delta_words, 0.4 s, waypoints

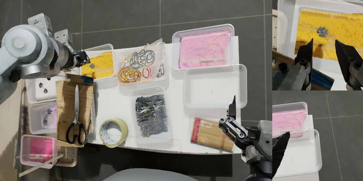R 96 499 5, 8 61 79, 100 0 -9, 92. L -404 623 128, -18 98 7, 96 16 24, 28. Camera 700, -33 94 5, 94 33 0

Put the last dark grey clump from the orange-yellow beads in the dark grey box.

R right 0 open 1 L left 5 down 15 tipaway 0 open 1
